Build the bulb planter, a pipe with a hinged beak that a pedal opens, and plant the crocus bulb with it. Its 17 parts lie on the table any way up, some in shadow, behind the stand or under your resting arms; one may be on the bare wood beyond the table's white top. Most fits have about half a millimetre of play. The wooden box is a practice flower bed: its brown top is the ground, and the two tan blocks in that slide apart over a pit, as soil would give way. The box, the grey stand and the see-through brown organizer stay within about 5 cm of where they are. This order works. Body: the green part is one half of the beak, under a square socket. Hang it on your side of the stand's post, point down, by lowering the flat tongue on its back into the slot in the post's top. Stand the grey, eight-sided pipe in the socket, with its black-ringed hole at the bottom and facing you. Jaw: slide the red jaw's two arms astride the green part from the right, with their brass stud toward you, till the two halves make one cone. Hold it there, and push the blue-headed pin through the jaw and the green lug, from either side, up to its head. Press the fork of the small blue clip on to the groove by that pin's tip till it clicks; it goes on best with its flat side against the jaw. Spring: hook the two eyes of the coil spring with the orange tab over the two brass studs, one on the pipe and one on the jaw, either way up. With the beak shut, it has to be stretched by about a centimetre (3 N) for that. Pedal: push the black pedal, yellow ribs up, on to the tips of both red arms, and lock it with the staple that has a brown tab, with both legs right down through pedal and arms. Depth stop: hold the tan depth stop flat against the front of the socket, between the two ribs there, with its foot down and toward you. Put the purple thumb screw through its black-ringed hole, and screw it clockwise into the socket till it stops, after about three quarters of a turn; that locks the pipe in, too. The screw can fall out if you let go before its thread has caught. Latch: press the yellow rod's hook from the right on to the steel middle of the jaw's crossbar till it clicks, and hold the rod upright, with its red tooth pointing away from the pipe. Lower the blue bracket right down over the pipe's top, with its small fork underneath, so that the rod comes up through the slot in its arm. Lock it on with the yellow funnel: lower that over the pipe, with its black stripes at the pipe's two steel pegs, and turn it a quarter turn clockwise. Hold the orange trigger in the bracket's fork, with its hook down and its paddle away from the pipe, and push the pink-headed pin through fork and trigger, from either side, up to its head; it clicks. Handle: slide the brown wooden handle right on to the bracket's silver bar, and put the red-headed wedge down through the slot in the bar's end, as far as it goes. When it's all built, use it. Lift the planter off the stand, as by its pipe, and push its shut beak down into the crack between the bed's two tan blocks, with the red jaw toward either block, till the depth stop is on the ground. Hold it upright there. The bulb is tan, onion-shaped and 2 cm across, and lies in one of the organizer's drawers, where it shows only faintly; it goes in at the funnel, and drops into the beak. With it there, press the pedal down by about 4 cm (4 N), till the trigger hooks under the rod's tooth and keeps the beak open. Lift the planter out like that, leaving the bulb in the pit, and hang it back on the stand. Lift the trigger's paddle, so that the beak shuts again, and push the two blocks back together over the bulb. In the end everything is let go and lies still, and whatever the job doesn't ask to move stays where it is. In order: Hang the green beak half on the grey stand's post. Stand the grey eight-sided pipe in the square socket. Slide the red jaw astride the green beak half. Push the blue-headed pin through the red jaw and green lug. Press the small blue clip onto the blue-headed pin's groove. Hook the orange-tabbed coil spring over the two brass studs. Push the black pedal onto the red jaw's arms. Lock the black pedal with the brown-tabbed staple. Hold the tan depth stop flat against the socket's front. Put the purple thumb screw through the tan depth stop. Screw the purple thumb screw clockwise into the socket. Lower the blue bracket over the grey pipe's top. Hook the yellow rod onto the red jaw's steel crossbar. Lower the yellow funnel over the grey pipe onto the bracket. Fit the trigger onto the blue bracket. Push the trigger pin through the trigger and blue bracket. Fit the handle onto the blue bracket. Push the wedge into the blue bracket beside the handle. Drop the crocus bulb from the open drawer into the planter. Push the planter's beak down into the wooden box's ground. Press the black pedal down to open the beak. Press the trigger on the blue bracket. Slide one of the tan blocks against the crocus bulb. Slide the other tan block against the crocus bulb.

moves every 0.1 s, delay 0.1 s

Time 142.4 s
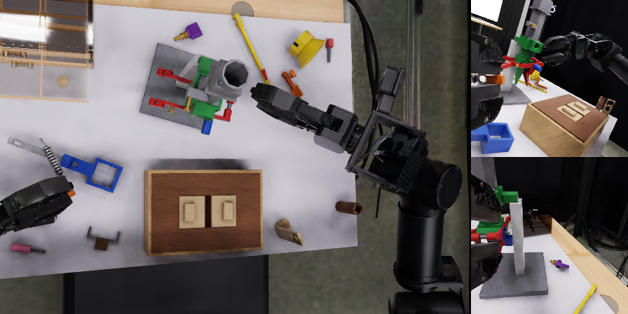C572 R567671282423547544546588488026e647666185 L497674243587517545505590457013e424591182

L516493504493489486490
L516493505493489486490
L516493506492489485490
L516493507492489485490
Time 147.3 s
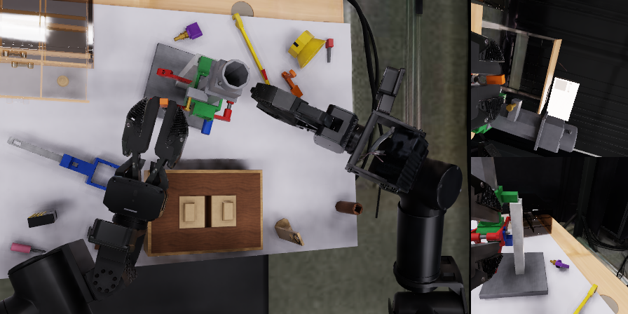C572 R567671282423547544546588488026e647666185 L528659275526499597593475474013e437644175

L501500501
L501500502
L502500504
L502499504
L501499505
L501500504
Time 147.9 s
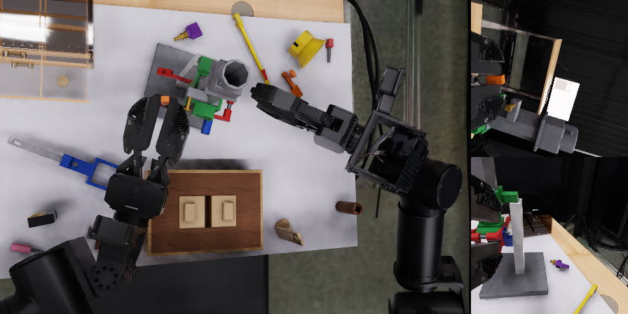C572 R567671282423547544546588488026e647666185 L528659276526499596593475474013e438645176

L501500503
hold
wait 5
L499497500
L498495500
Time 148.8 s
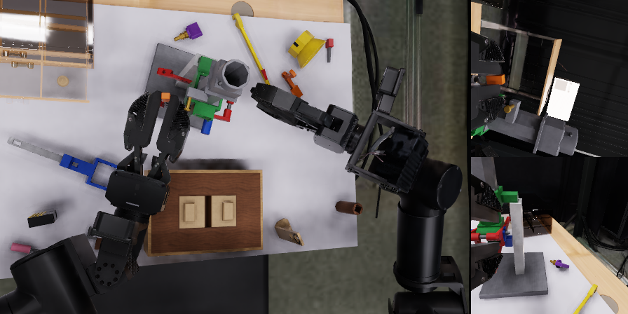C572 R567671282423547544546588488026e647666185 L528659277526499597593475475013e438645176

L498492500
L498492500
L499490497504499500490
L500489493508498500490
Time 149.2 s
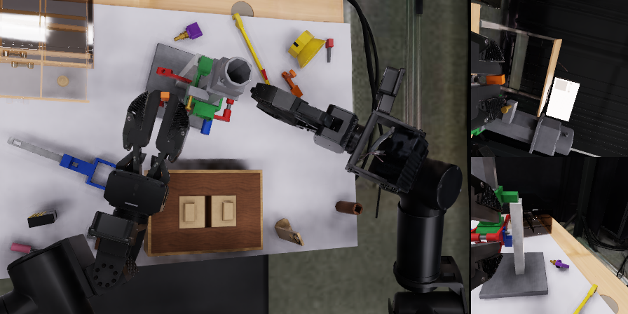C572 R567671282423547544546588488026e647666185 L528656277526498597594476474013e438644176

L501490490509498500490
L502491489509498499490
L502491489509498499490
L502492489509498500490
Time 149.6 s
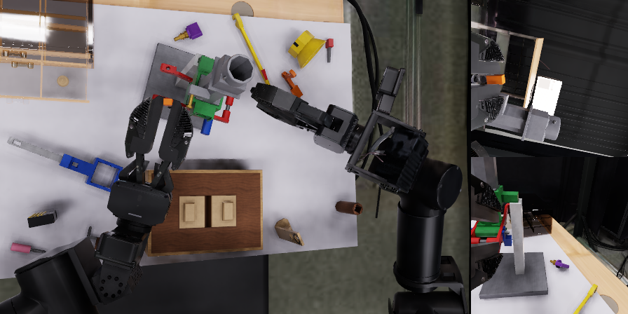C572 R567671282423547544546588488026e647666185 L528652273523484596594479474013e440647174

L504494491508499503490
L506494493506499506490
L507495494504499508490
L507494495503500507490
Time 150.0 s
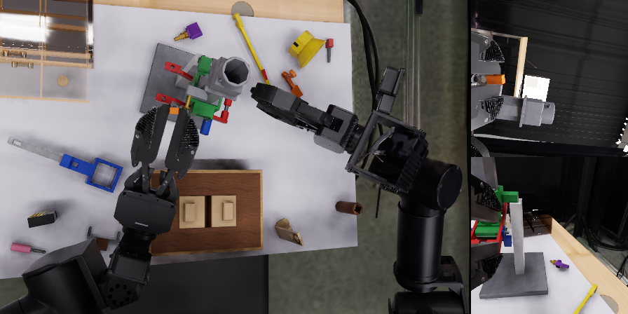C572 R567671282423547544546588488026e647666185 L530650271523478595596489474013e441649174

L506494496503500506490
L505494496503500506490
L506493496503500506490
L506493496503500507490
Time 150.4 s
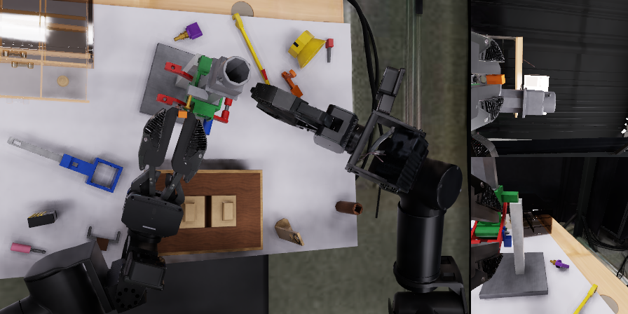C572 R567671282423547544546588488026e647666185 L533649270526478594596499474013e441648174

L504494496502500504490
L501495498
L500496498
L500496498
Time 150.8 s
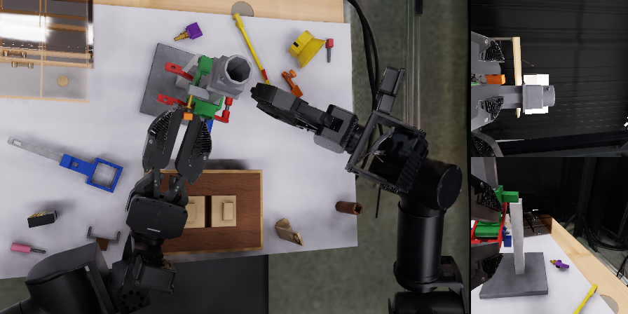C572 R567671282423547544546588488026e647666185 L534648269526477594596503474013e440648174

L500497499
L500497499
L500497499
L500497499
L500497499
L500497499
L500497499
L500498499
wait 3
L501496503496501501490
L503494507492501503490
L502494505495501502490
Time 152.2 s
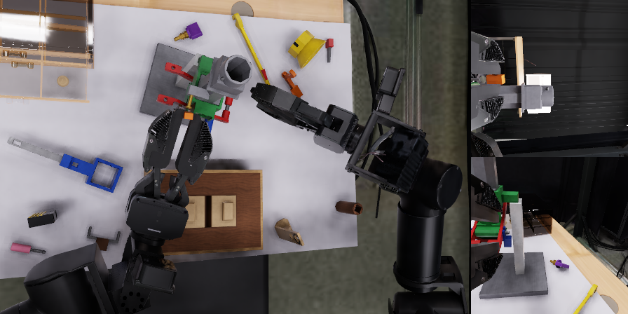C572 R567671282423547544546588488026e647666185 L534647270527484595596503473013e440647175

L501495502
hold
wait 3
L500499500498500501490
L500499500496500501490
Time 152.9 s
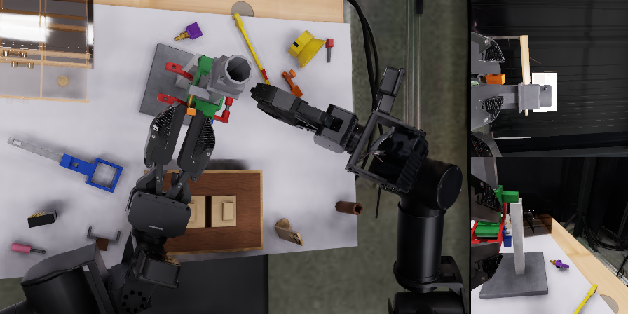C572 R567671282423547544546588488026e647666185 L535646270528486595596503472013e438645176

hold
hold
hold
hold
